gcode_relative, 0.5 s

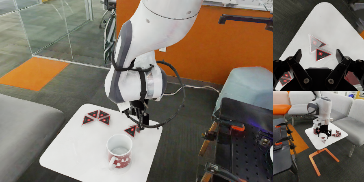R 495 -87 50, 0 0 -100, -71 71 0, 88. Camera 312 412 632, 29 -73 -61, -91 -40 5

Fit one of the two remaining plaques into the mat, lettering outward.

G91 G1 X0.0 Y0.3 Z-22.9 A0.0 B0.0 C0.0 S87.6
